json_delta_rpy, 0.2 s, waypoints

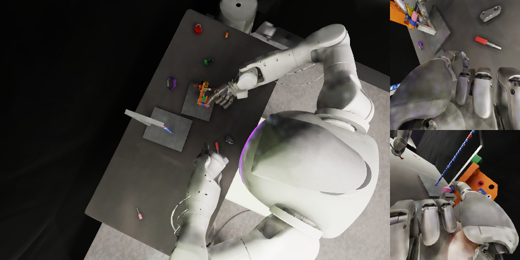R 385 -109 119, 32 93 17, 4 -19 98, 28, tips -52 -68 199, -49 -103 198, -29 -70 100, -9 -76 95, 8 -85 85. L 304 74 92, 0 -73 -69, -10 68 -72, 8, tips -41 89 189, -40 103 189, -23 78 97, -4 79 90, 17 85 83. Camera 347 107 1089, 4 -9 -100, -90 -44 0

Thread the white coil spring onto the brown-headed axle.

{"right": {"position": {"x": 0.2, "y": 0.2, "z": -0.2}, "grip": 0.32, "thumb": {"thumb_x": 0.4, "thumb_y": -0.8, "thumb_z": -0.3}, "index": {"index_x": 0.4, "index_y": 0.8, "index_z": -0.3}}, "left": {"position": {"x": -1.0, "y": -2.0, "z": 1.9}, "rotation": {"roll": -0.7, "pitch": 2.0, "yaw": 3.0}, "grip": 0.00, "middle": {"middle_x": 0.0, "middle_y": 0.1, "middle_z": -0.1}}}
